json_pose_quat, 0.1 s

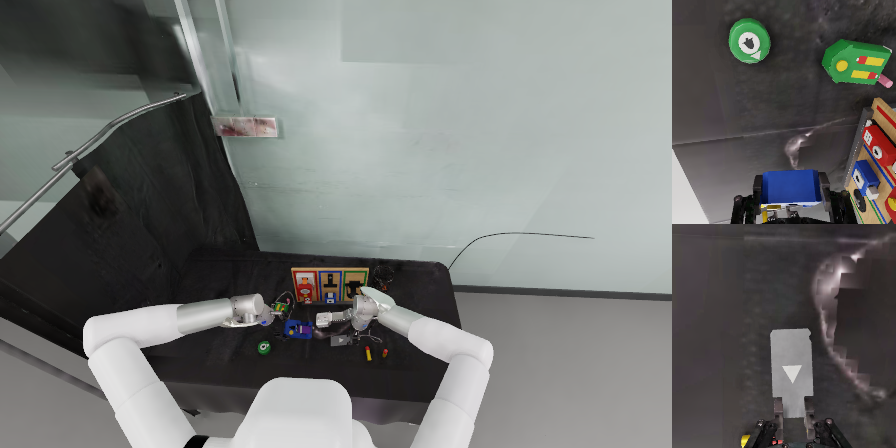R 424 -95 56, -2 16 -99, 100 9 -1, 19. L 408 135 145, 18 -30 -94, 98 8 16, 54. Camera -41 -64 1186, 67 5 -74, 8 -100 1
{"right": {"position": [0.424, -0.095, 0.056], "rotation": [0.062, -0.671, -0.737, -0.052], "gripper": 0.019}, "left": {"position": [0.408, 0.135, 0.145], "rotation": [0.172, 0.677, 0.714, -0.049], "gripper": 0.054}}

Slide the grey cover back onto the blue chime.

{"right": {"position": [0.425, -0.095, 0.059], "rotation": [0.061, -0.671, -0.737, -0.055], "gripper": 0.005}, "left": {"gripper": 0.040}}
